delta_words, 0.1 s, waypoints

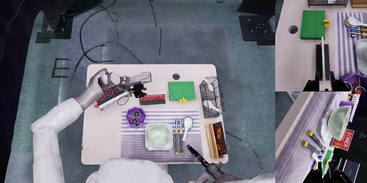R 280 1213 138, -53 44 73, -40 -88 24, 15. L 46 1126 416, 64 77 5, 8 0 -100, 23. Camera 1281, 1 94 35, 100 -1 0

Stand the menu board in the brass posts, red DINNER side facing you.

R left 1 away 1 tipaway 0 open 1 L left 5 up 8 away 2 tipaway 0 open 1
